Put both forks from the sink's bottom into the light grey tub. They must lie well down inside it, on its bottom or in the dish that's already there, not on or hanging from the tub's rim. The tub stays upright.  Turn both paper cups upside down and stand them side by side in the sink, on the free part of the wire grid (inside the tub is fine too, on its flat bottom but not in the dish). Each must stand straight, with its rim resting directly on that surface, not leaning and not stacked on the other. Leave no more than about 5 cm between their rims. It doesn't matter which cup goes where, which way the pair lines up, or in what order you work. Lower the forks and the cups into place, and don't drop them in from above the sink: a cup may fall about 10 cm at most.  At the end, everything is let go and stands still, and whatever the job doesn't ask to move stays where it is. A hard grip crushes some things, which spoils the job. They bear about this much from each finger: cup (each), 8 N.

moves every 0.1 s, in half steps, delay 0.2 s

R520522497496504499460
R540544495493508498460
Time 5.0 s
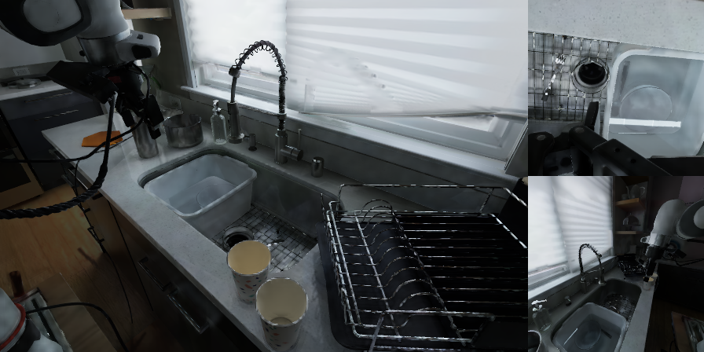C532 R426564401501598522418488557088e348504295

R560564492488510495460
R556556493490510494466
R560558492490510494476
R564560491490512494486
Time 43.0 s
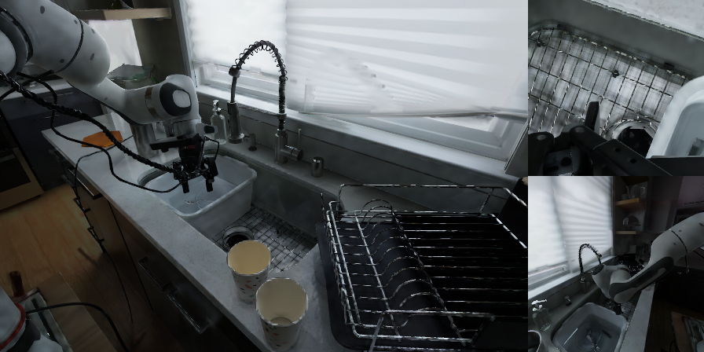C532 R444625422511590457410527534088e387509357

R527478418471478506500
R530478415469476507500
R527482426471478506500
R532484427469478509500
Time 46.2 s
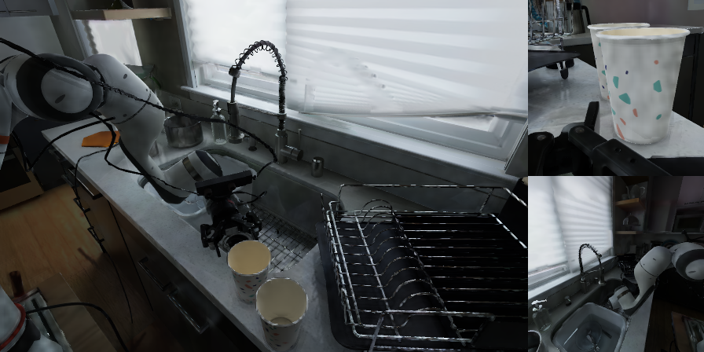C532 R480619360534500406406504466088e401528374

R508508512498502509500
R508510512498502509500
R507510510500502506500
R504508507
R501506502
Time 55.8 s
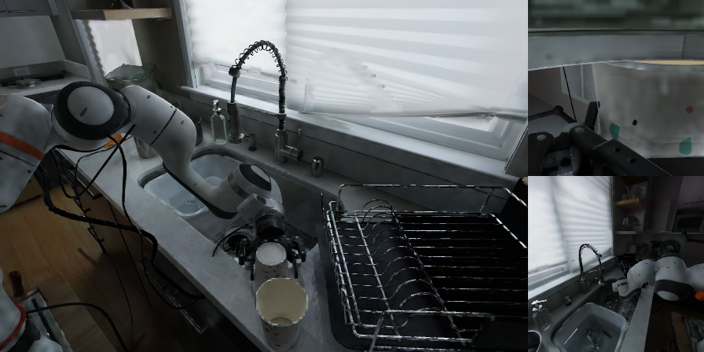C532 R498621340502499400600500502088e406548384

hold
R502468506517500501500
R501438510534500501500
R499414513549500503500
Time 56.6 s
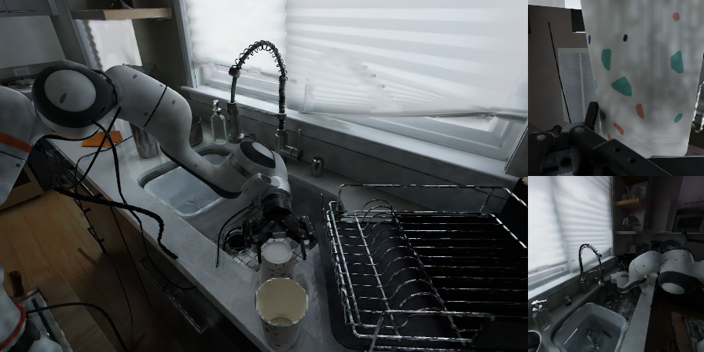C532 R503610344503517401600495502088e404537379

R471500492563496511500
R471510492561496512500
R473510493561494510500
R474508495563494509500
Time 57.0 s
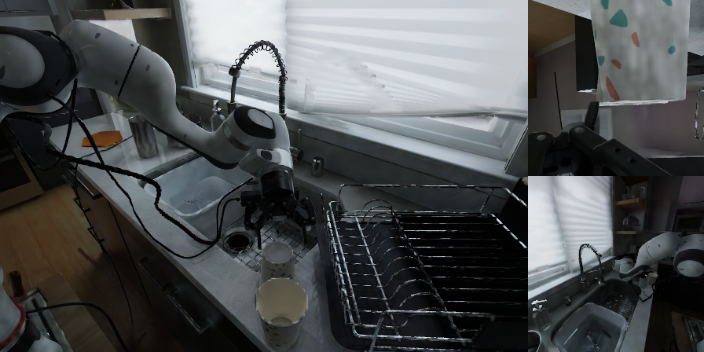C532 R503605345502546411600496500088e400522367

R472506497563494509500
R471504500563494509500
R471502502562494508500
R471502502562492508500
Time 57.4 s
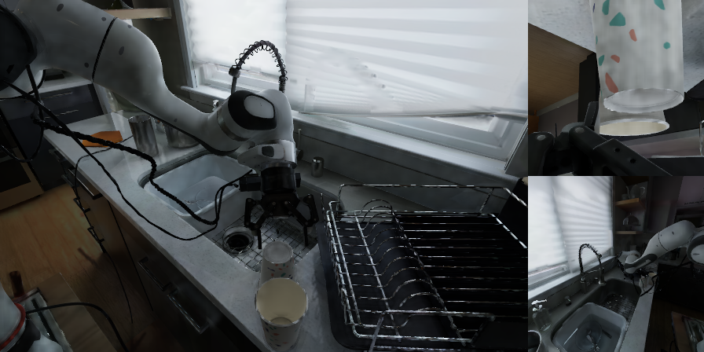C532 R503606345502569427600497500088e397513356

R469502502562492508500
R470502504562492506500
R470502504562492506500
R471502506561492504500
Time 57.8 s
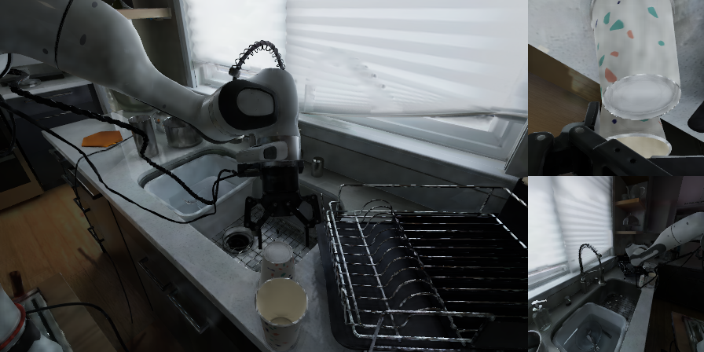C532 R503605345501587450600498499088e394506344

R471502506559492504500
R469502509559492504500
R469500509559492504500
R471500508542492503500
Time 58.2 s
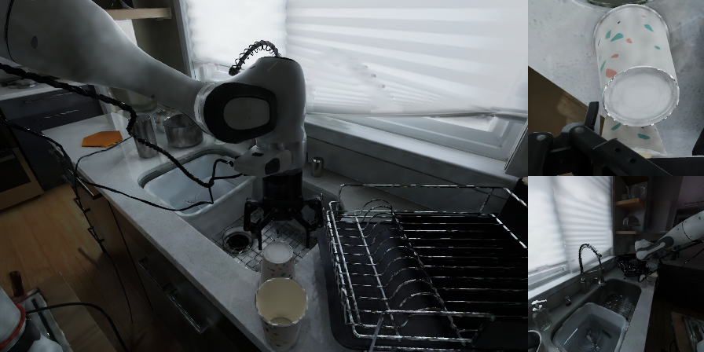C532 R503605346501597477600499499088e391503334

R472502506525492501500
R473504508515492500500
R474506511508492500500
R476506511506492500500
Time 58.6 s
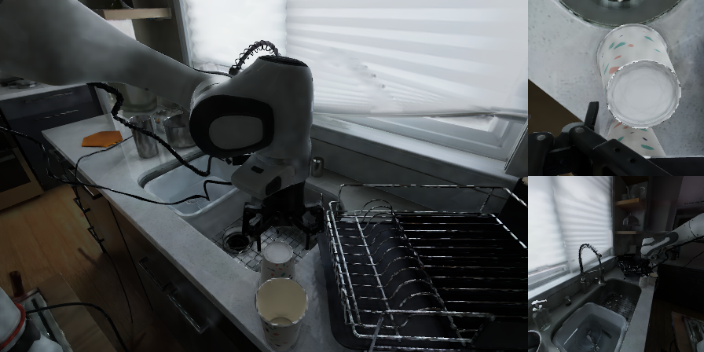C532 R502605346500600496600500499088e389502329

R477506508504492501500
R479502508504494501500
R485500504
R492498500
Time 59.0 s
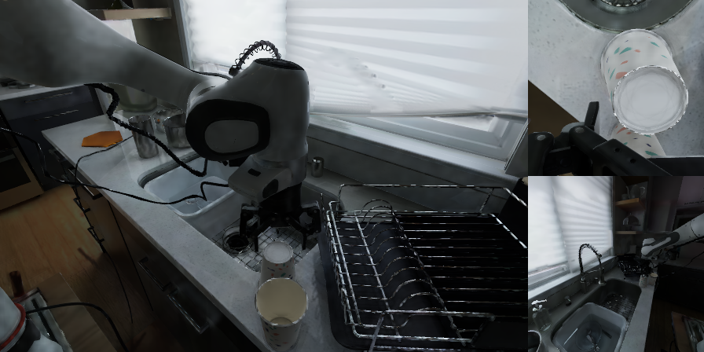C532 R501605347500600498600500501088e388501328

R497498497
R501500496
R503500495
R505502495
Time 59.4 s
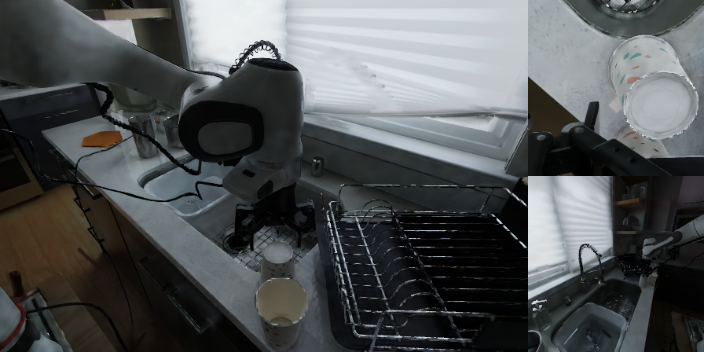C532 R499605348500600501600500502088e386501326

R505502495
R505502496
R505502496
R505502496
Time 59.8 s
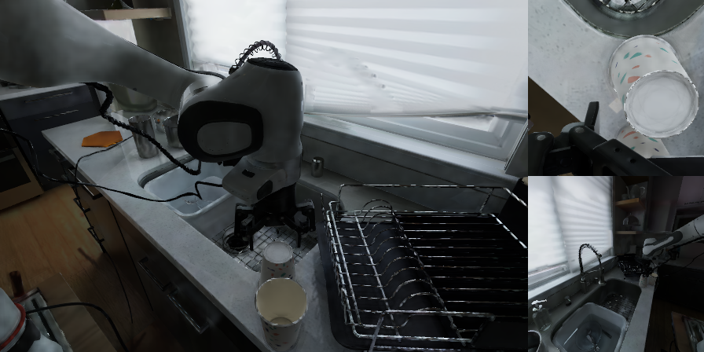C532 R499605347500600500600500502088e386501326

R505502496
R505502496
R505502496
R504502499
R504500499
hold
R504498499
R504496501
R502496501
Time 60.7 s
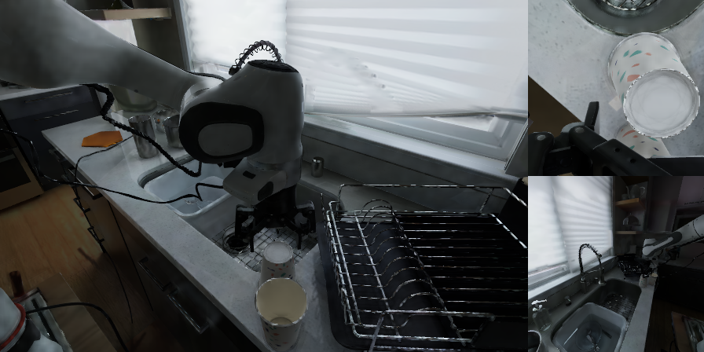C532 R499606347500600500600500502088e387501326

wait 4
R500506500
R500512500
R502512499
R502516499
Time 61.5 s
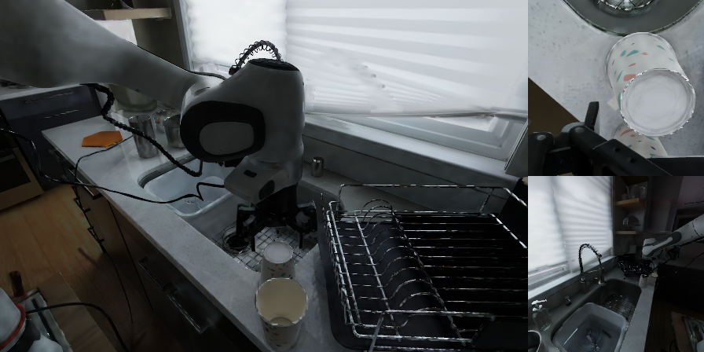C532 R500605347501600499600500502088e387501327

R504518501
R504516501
R507518502
R505520505
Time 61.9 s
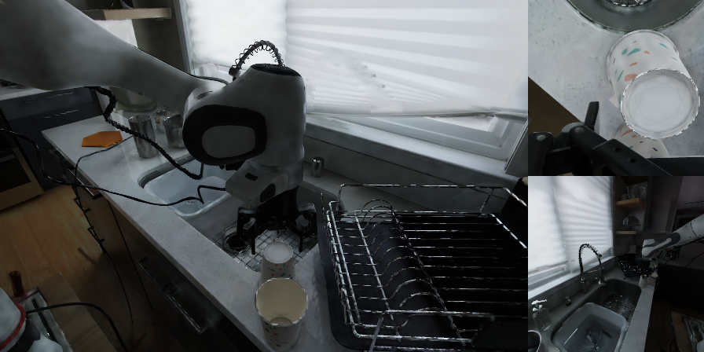C532 R500608346500600498600500502088e388501328

R505518505
R504520507506500500500
R504522507506500500500
R504518507508498500500
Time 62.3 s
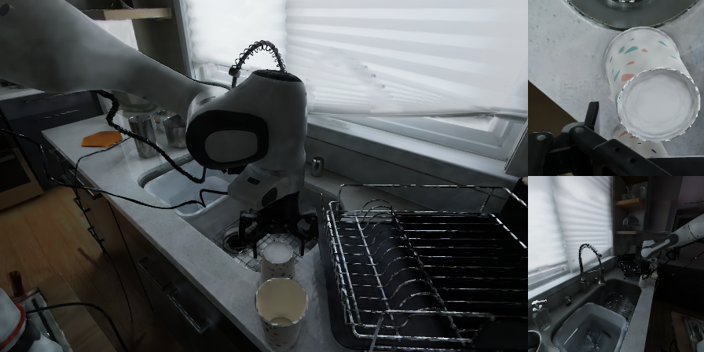C532 R500609346500600496600500502088e389502329

R504514507508498498479
R502508508508498498479
R500506508508498500482
R498504509508498500493
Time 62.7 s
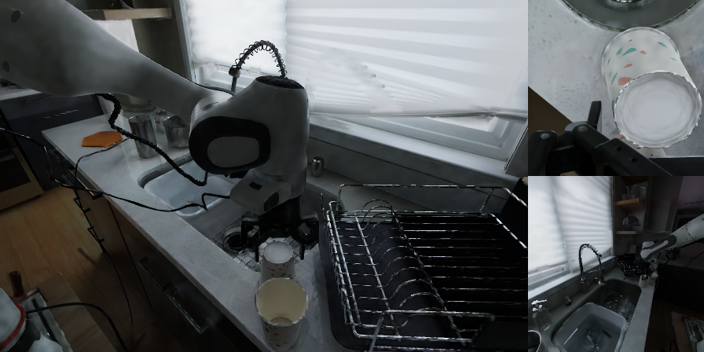C532 R501611346500600496600500501074e390502330

R498504509506498500500
R500504506
R499504504
R499504502
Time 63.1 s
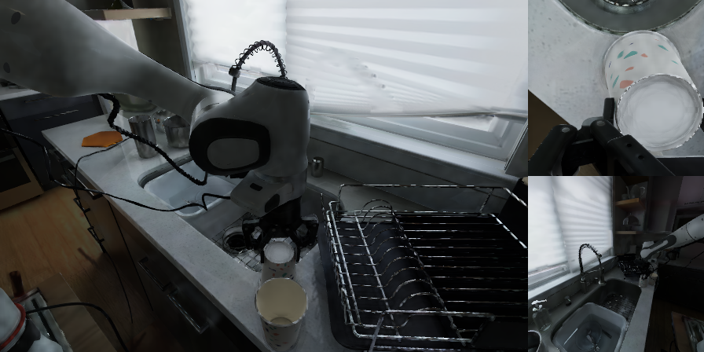C532 R501612346500600498600500502067e390502330

hold
hold
hold
R498504499
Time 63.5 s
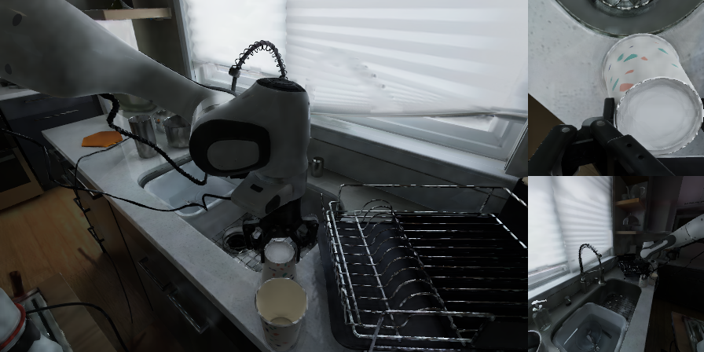C532 R501612347500600499600500502067e390502331

R498508501
R498512501
R500516500
R500516500
R500516500
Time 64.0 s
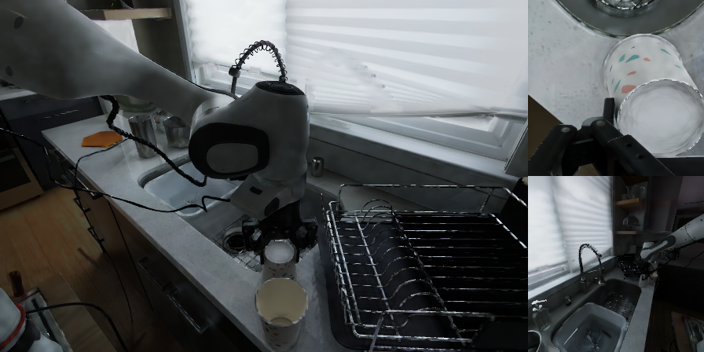C532 R501613347500600499600500502067e391502331

R500516500
R500518500
R500500500
hold
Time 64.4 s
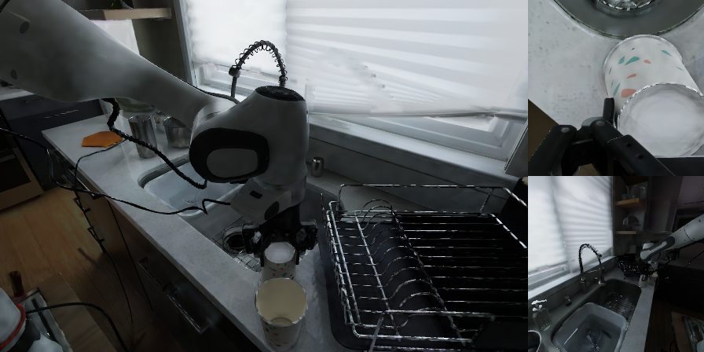C532 R501615347500600500600500502067e391502331

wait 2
R500460500
R500420500
R500420500
R493432498
R488456493
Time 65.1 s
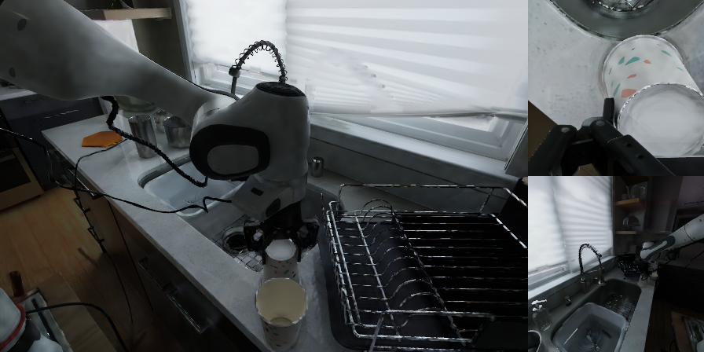C532 R502612347501600500600499503067e391502331

R485474492497504505500
R485484492495504505500
R485484492495504505500
R490484493
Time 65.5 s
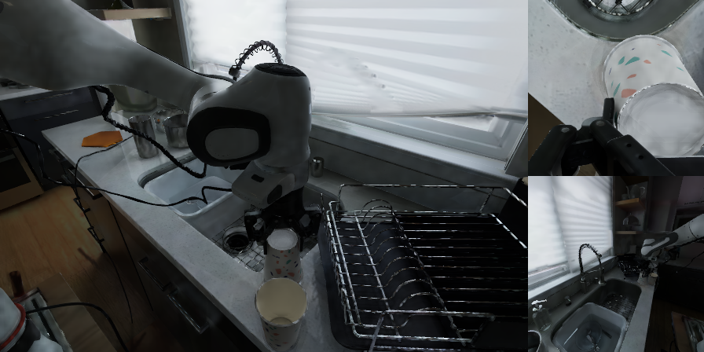C532 R502607348501600502600499504067e389501329

R493486498
R496490501
R499496502
hold
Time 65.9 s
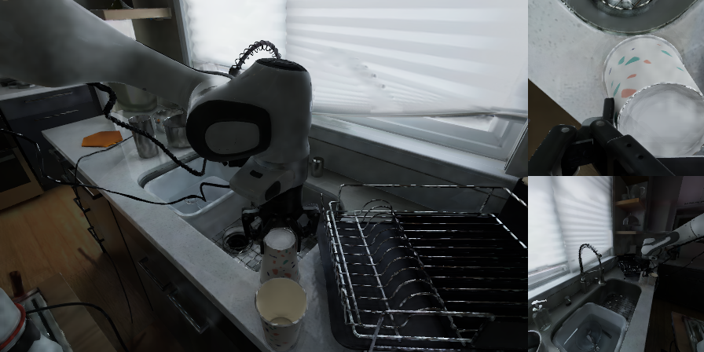C532 R501605346500600500600500502067e388501328

hold
hold
hold
hold
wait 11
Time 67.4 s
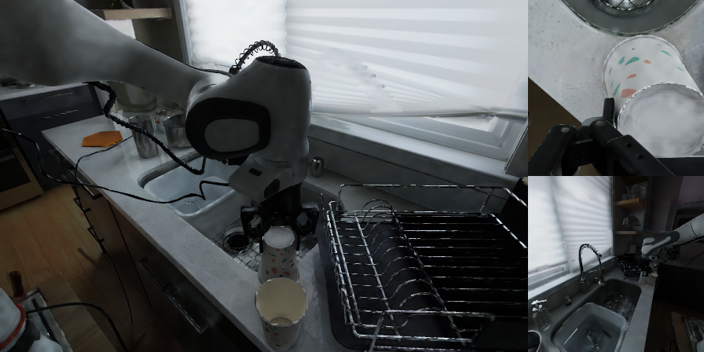C532 R501605347499600500600501502067e388501328

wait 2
R493498529501494498500
R485496558501486498500
R479496583499480498500
R474494594499476498500
R472492595499476498500
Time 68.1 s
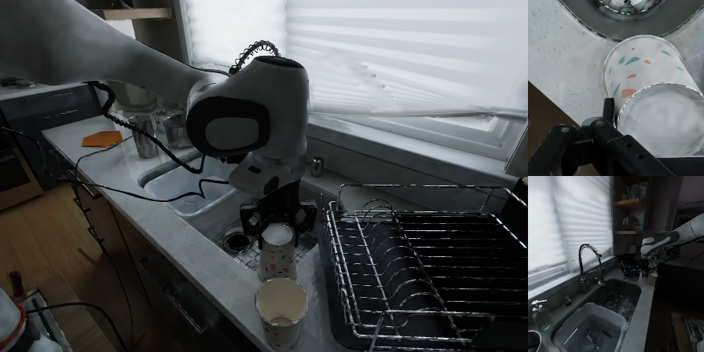C532 R500605351499600500600501505067e388501329

R473490590501476498500
R475490588501476498500
R475488588501476498500
R475488588501476498500
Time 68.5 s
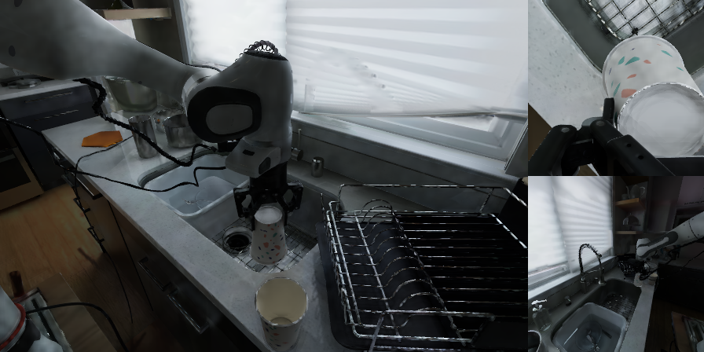C532 R495605368499600499598501518067e387501331

R477488589499474498500
R477490589499474498500
R479494589499474498500
R480506586500470500500
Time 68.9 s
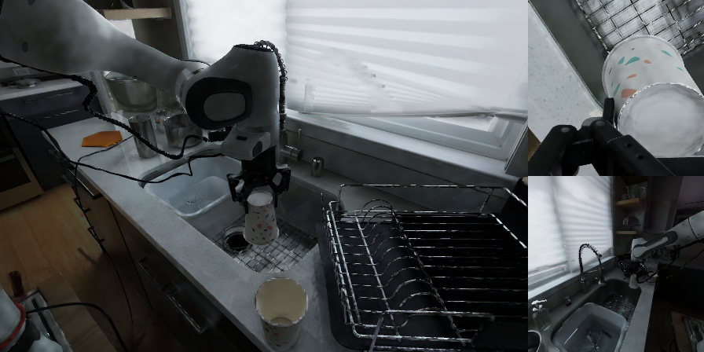C532 R491604382500600500596500529067e386501334

R480518586498466501500
R482526586498464501500
R485544581500462500500
R488558578502460501500
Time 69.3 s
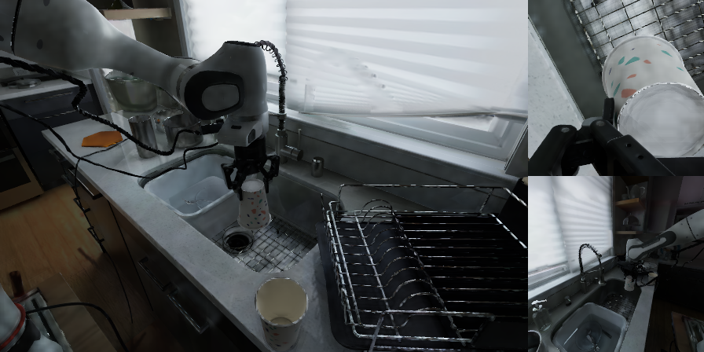C532 R487604393501600499592500540067e386502337

R495562566504462501500
R500574552504462501500
R504582543504462499500
R502586537504462499500
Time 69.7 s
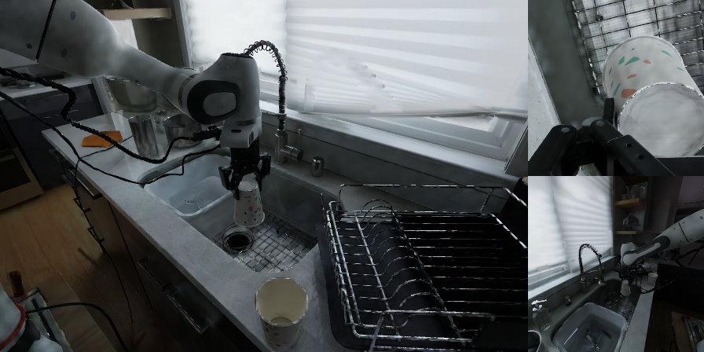C532 R483612403500600497583501556067e388504344

R502594529504462501500
R498600521506462500500
R498602515506464500500
R499604511506464500500
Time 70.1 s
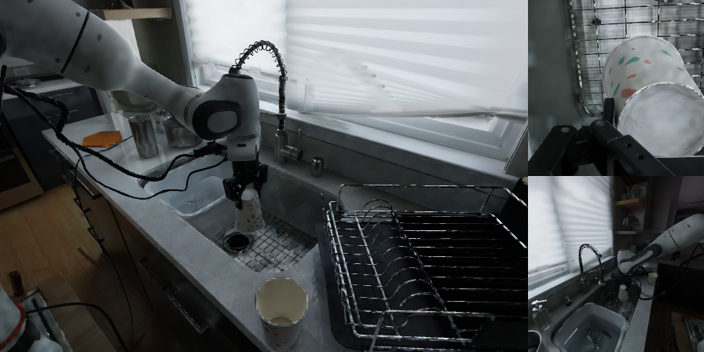C532 R483624408501600496572502569067e391508351

R498604509507466502500
R499602511507466502500
R502602508506470500500
R502598506506474500500
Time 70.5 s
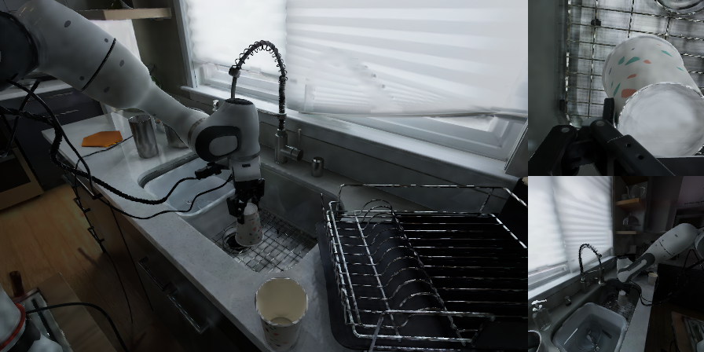C532 R482639410501600497559502580067e395512357

R503580503506480500500
R502570501506484500500
R503558503506486500500
R503550503508488500500
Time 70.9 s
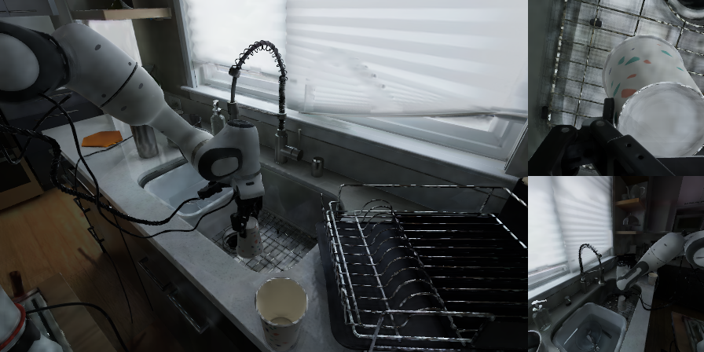C532 R482653410501600496550503587067e399518362

R505542505508490500500
R505536503508492500500
R505526503506494500500
R505522505506496500500
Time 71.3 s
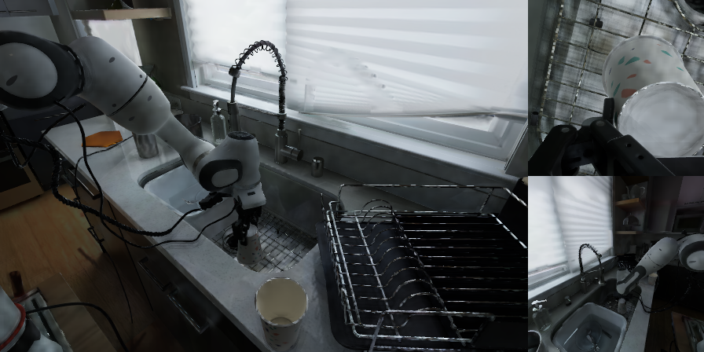C532 R482660410501600497546503589067e402521365

R505520505506496500500
R506522507506496500500
R508524506506496500500
R508524506508498500500
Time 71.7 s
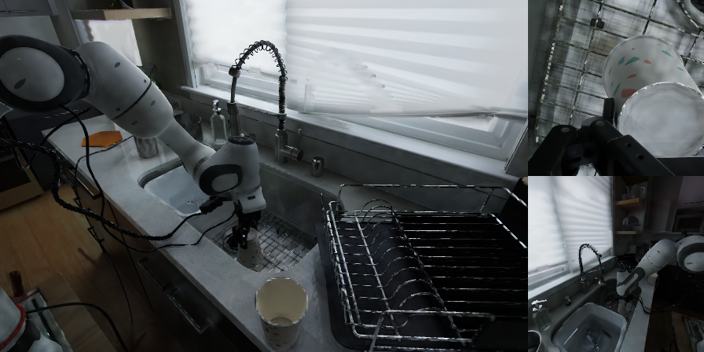C532 R481663410501600496545503589067e403522366

R508518506508498500500
R508512506506498500500
R508508506506496500500
R508504508506496500500
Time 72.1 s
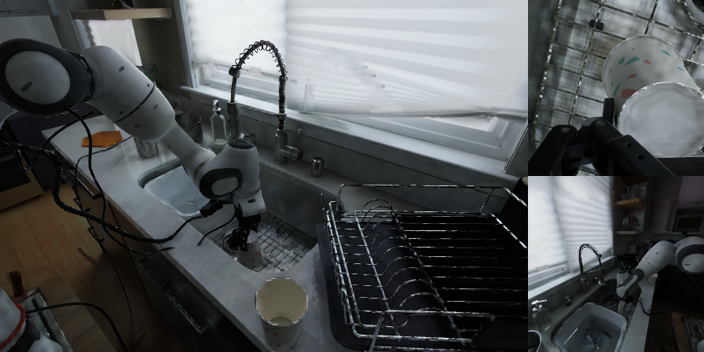C532 R481665410501600497545503589067e403523367

R508504506506496500521
R508504506506498500521
R507506504506498500518
R505504503504498499508
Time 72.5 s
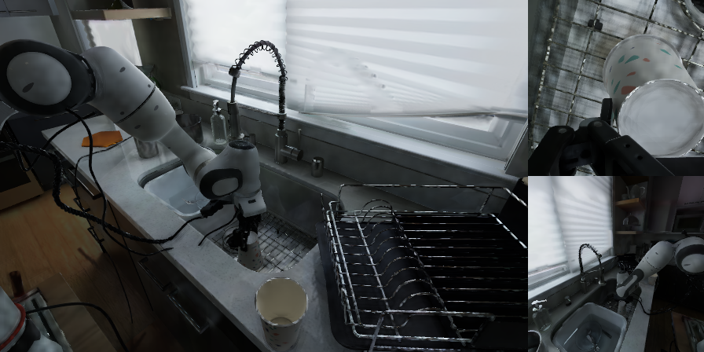C532 R482665410501600497544502590074e404524367

R502504501
hold
hold
hold
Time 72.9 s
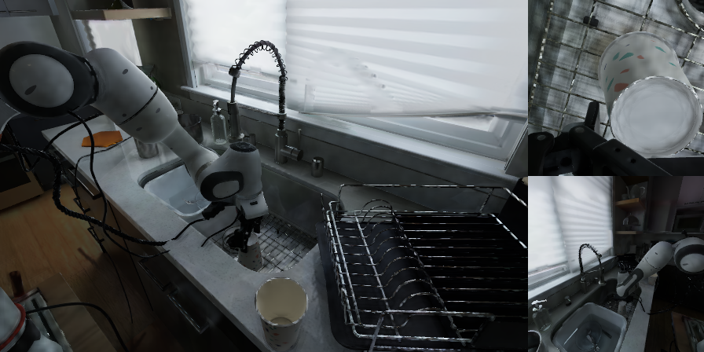C532 R483666410501600500543500590088e405524366

hold
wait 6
R498460499500484500500
R498422499500468500500
R497386497498456501500
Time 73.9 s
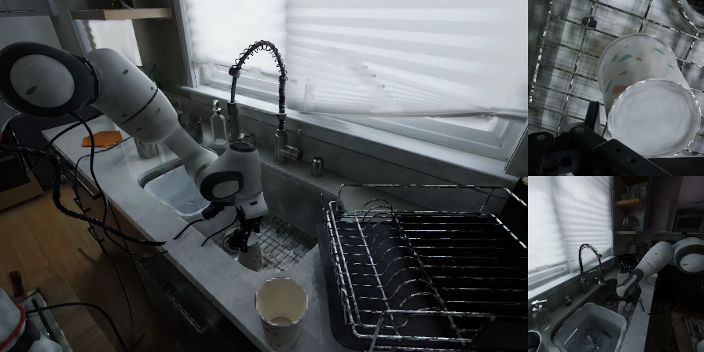C532 R483666411501600500542500591088e405524366

R493362491497450503500
R488362478491446507500
R488370470488446508500
R490392457481446507500
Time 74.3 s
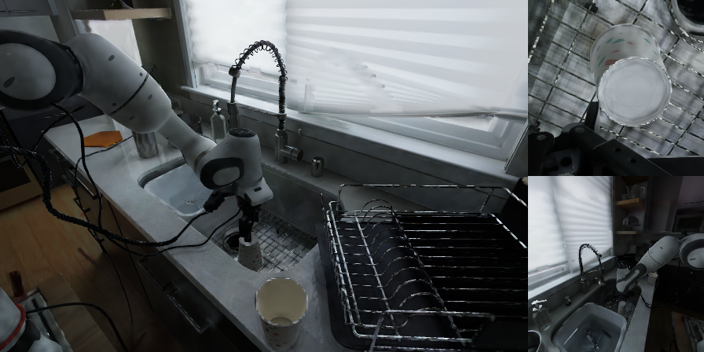C532 R484654413502600501523498597088e402519362

R495410452479448508500
R499430444473448508500
R502440441471450508500
R506450438469452507500
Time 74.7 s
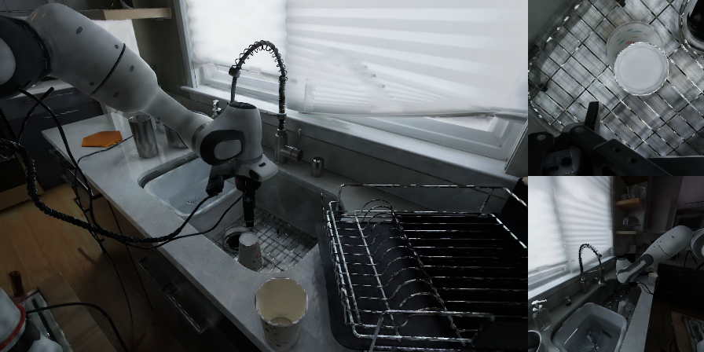C532 R483637410500600495493505600088e398513355

R507454436467452507500
R510456433465454508500
R512456432462454506500
R514456432462454506500
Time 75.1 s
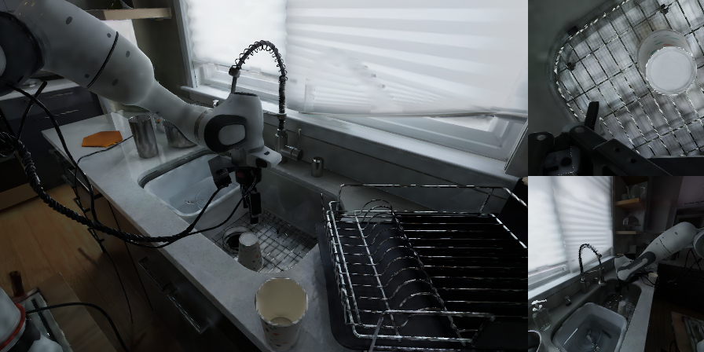C532 R484633404500599484471516595088e397512354

R514458432462454506500
R513460434462456506500
R511460435462456506500
R511460435460456507500
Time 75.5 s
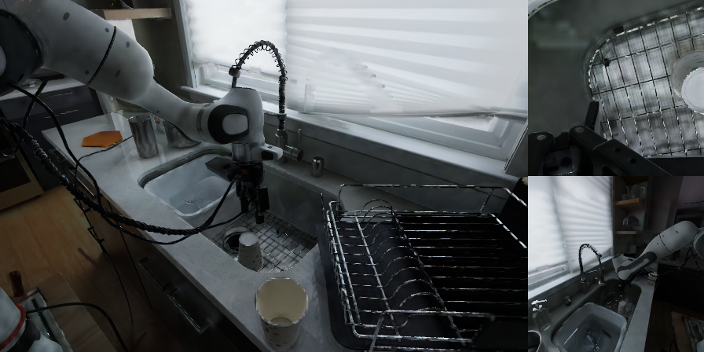C532 R486629396502595469450528582088e397512354

R512460432459458509500
R514460430457460510500
R516460429457460510500
R517464427455462510500
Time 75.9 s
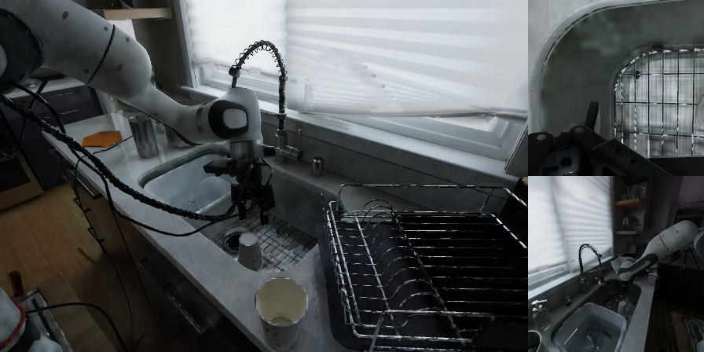C532 R487626388507589455432537563088e397512355

R517466427455464510500
R515470425454466513500
R515474425452466513500
R514478423450468514500
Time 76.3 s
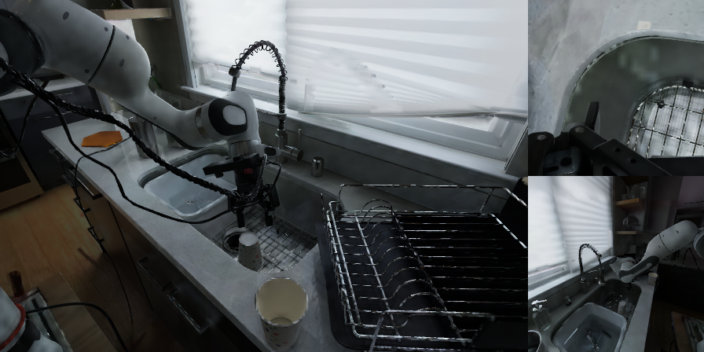C532 R489623378512579440417541538088e397512356

R513478422448470514500
R513480420448472514500
R513480420448474514500
R512480422446476515500
